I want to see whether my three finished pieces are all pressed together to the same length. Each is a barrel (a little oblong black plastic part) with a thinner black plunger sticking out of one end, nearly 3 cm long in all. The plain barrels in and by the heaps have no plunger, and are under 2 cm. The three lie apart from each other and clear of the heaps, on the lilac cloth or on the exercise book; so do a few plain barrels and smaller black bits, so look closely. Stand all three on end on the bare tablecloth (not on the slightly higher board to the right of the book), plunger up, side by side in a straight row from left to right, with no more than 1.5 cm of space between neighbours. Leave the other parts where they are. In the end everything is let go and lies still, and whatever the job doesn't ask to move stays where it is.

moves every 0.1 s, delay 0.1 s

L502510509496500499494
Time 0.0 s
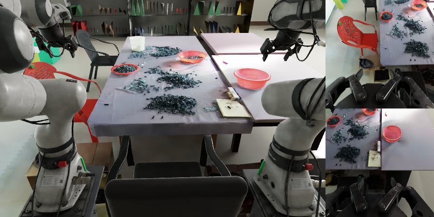C530 R617581488498590543600501502089e608526340 L390577494499589546600501500089e413525346

L503520518493500499494
L506538534488502499483
L509551549484504499488
L513559561482508500480
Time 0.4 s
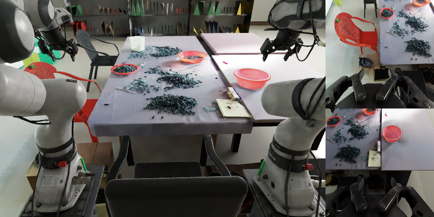C530 R617581488498590543600501502089e608526340 L390585497500592540600501499072e411518355

L514563569482511500489
L514564573485517500481
L513565574488521500490
L512564573494527499484
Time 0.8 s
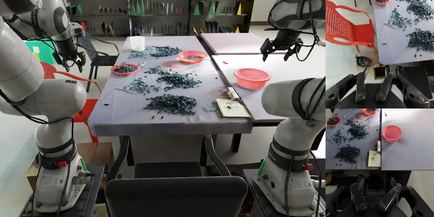C530 R617581488498590543600501502089e608526340 L394601511502596528599502488057e406504379

L511563571498531498493
L509558565504534497490
L507551559507536496500
L504535543506527497500
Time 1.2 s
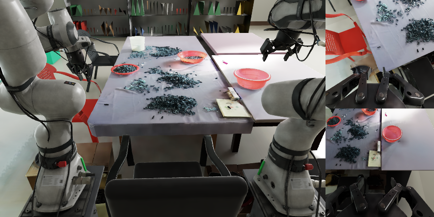C530 R617581488498590543600501502089e608526340 L398619528512596525591499458043e402499408

L503526537507526496500
L503515529507519497500
L505516531509524494500
L506519531511528491500
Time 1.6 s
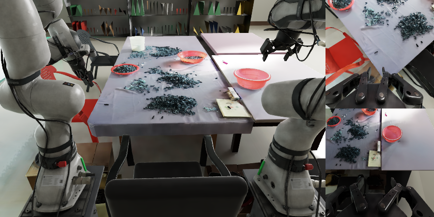C530 R617581488498590543600501502089e608526340 L398628536522594526578499437041e403501424

L507524533512534488500
L507528534511537486500
L505530537510538485500
L503531538509537483500
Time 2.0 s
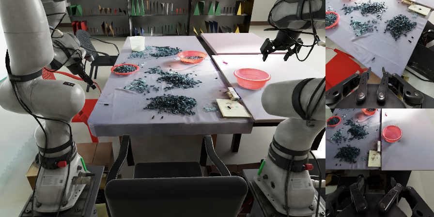C530 R617581488498590543600501502089e608526340 L401634542541587526554499416041e402504436

L504532539508537482500
L506536539507537481500
L508539540505537480500
L510541537503533481500
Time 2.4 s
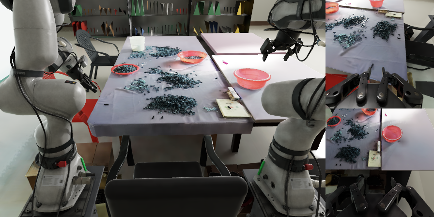C530 R617581488498590543600501502089e608526340 L403642548562577512520499402041e398515454

L509543534501530483500
L508540525500523488500
L506534519500517492500
L503521513500511495500
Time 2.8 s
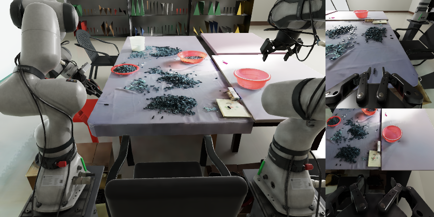C530 R617581488498590543600501502089e608526340 L406654555575566495494499400041e392532471

L501508509500507497500
L498499506500505498500
L497495503500504499500
L497495501500503499500
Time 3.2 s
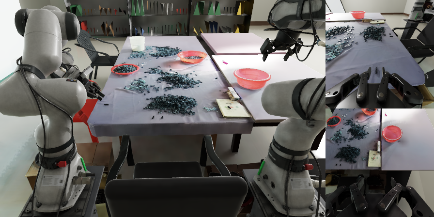C530 R617581488498590543600501502089e608526340 L407658558576565491489500401041e390540475

L498496500
L499498500
hold
hold
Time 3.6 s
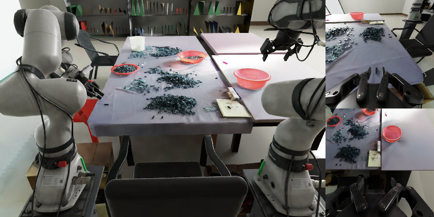C530 R617581488498590543600501502089e608526340 L407657558576564490487500401041e390540475

L501502501
hold
hold
hold
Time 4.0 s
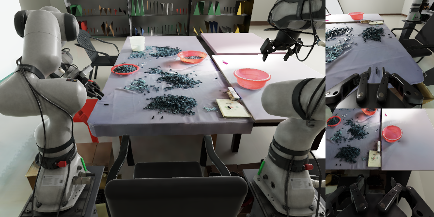C530 R617581488498590543600501502089e608526340 L407658558576564489486500401041e389541476

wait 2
L501502500
L503506500
L505512500500499500493
L508517501500499500493
L509522502500499501491
L509524504
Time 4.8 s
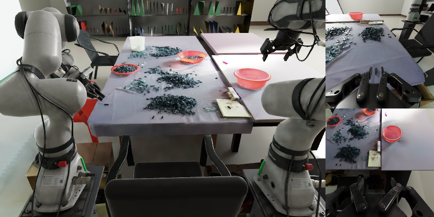C530 R617581488498590543600501502089e608526340 L408660557577563488486499401034e389542476

L506519506
L505517507502498501500
L505516507502498501500
L505515507503497501500
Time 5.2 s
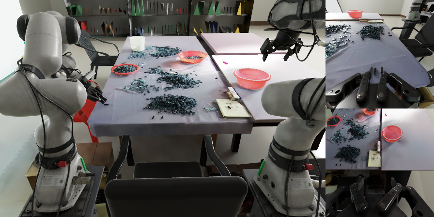C530 R617581488498590543600501502089e608526340 L410665556577563487486498401030e389545478

L504513508503497501500
L504512508503497501500
L505511508503498501500
L505511508503498500500
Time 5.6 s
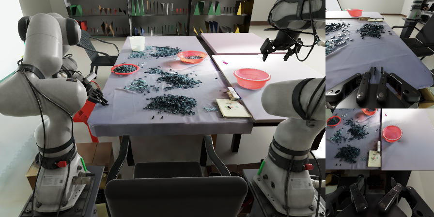C530 R617581488498590543600501502089e608526340 L411668556576564487486497401030e390546479

L505511508503498500500
L504512508503497500500
L503510508503497501500
L503509507503497501500
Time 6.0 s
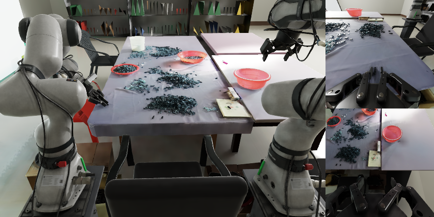C530 R617581488498590543600501502089e608526340 L412669557576563487486497401030e390547479

L503509507503497501500
L503509507503497501500
L503509507503497501500
L503509507503497501500
L502509505502498501500
L501509502
L501509501
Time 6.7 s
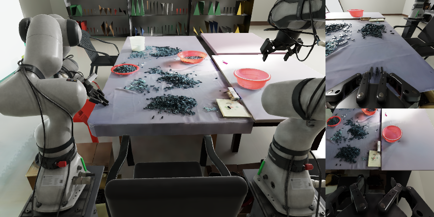C530 R617581488498590543600501502089e608526340 L412669558577563490487499401030e390547479

L501509501
L501509500501499501470
L501509500501499501470
L501509500500499501472
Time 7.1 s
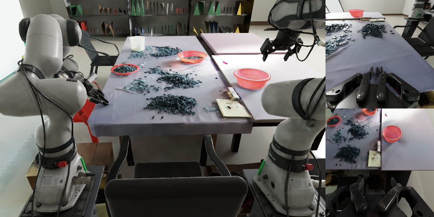C530 R617581488498590543600501502089e608526340 L412669559577563491488500401023e390547479

L500509496499500501482
L500509495499501502492
L500508495499501502495
L500508495499501502495
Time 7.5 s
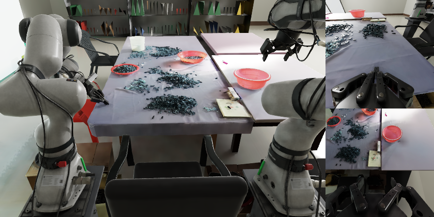C530 R617581488498590543600501502089e608526340 L413669560577563492489501401006e391545478

L500508495499501502495
L500508495
L500508495
L500508495
L500508495
L500499495
L500489495
L508468489500500509495
L516446483501499517495
L529438472501498528495
L539435460501497537495
L544444449501496542495
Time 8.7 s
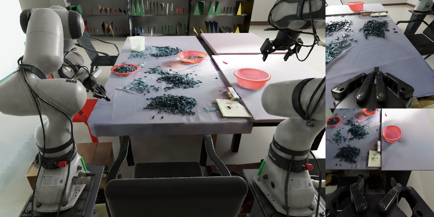C530 R617581488498590543600501502089e608526340 L417662561566575494489502401006e397536474

L545455442501495543495
L541468439501494542495
L536478441502494541495
L531487445502494541495
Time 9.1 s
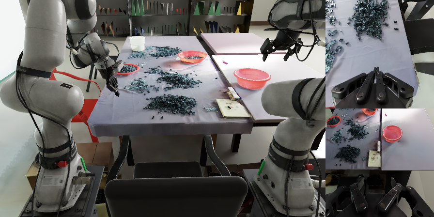C530 R617581488498590543600501502089e608526340 L433651551527596497491500400006e416517457

L530492450502493540495
L530498455502493540495
L530502459503493541495
L528511461502493542495
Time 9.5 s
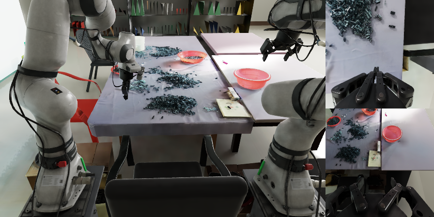C530 R617581488498590543600501502089e608526340 L449650535481598500495499400006e432514446

L527519467501493544495
L520529480501494539495
L514538491502495533495
L503536501502496523495
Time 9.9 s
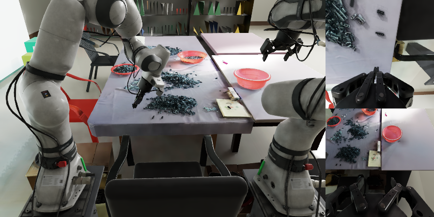C530 R617581488498590543600501502089e608526340 L460659523448585499499498400006e448523445

L494530507502496516495
L490515509502497510495
L489503509501497506495
L491497507501498504495
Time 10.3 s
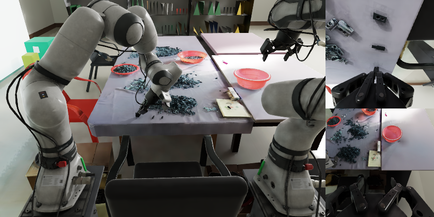C530 R617581488498590543600501502089e608526340 L461669523439579499500499400006e457533448

L490499505501498503495
L490501505501498503495
L490502505501498503495
L490502505501498503495
L490502505501498503495
L490502505501498503495
L490502505500498503495
L490502505500499503495
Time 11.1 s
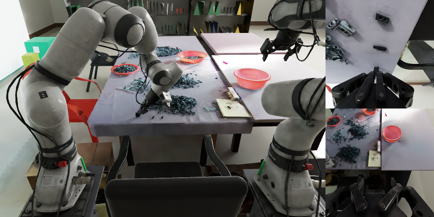C530 R617581488498590543600501502089e608526340 L461669523439579499501499400006e458534448

L490502505500499503495
L490502504500499503495
L490502504500499503495
L495500503500499503527
L499498501500499503527
